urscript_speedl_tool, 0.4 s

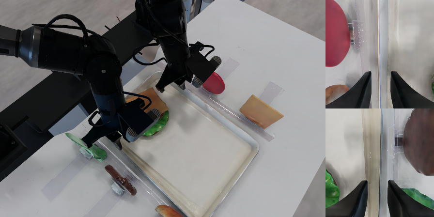R -103 472 160, 1 95 -30, -66 -22 -72, 20. L 51 473 324, 21 98 5, -67 18 -72, 20. Camera 544, -1 89 46, 100 2 0

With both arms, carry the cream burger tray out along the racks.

speedl(in_tool([-0.013, 0.000, 0.055, 0.00, 0.00, 0.00]), a=5) # right
rq_move(203) # right
speedl(in_tool([-0.005, 0.002, 0.053, 0.00, 0.00, 0.00]), a=5) # left
rq_move(204) # left
